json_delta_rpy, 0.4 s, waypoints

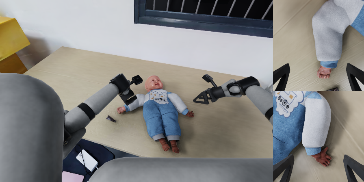R 561 -285 123, 25 63 -73, 64 -68 -37, 78. L 578 112 128, 40 -15 -90, -77 -59 -25, 89. Base. Camera 64 60 691, 70 0 -71, 0 -100 0

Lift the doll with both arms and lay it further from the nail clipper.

{"done": true}
